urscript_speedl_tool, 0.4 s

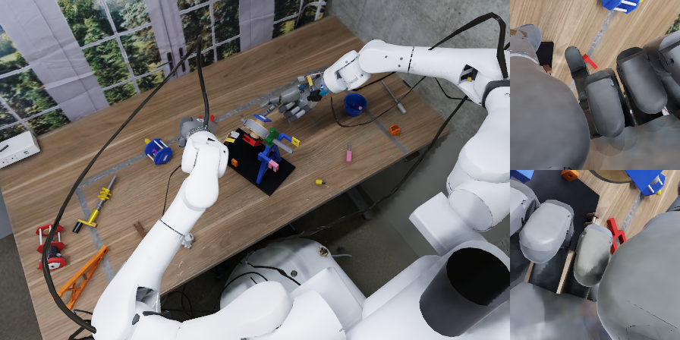R 37 892 708, -79 30 -53, -11 -92 -37, 86, tips -72 -105 237, -71 -209 236, -24 -130 145, -1 -129 144, 15 -131 138. L -144 865 540, -26 96 -10, -41 -2 91, 27, tips -55 150 221, -55 186 221, -26 152 124, -7 162 127, 13 158 114. Camera 1093, 0 87 50, 100 0 0

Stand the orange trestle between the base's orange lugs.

speedl(in_tool([0.001, -0.001, 0.000, 0.00, 0.00, 0.00]), a=5) # right
rq_move(18) # right
set_thumb([0.000, 0.000, 0.000]) # right
set_index([0.000, 0.000, 0.000]) # right
set_middle([0.000, 0.000, 0.000]) # right
set_ring([0.000, 0.000, 0.000]) # right
set_little([0.000, 0.000, 0.000]) # right
speedl(in_tool([0.119, -0.031, 0.082, 0.15, -0.01, -0.43]), a=5) # left
rq_move(163) # left
set_thumb([-0.002, -0.005, 0.001]) # left
set_index([-0.003, 0.007, 0.002]) # left
set_middle([0.000, 0.000, 0.000]) # left
set_ring([0.000, 0.000, 0.000]) # left
set_little([0.000, 0.000, 0.000]) # left
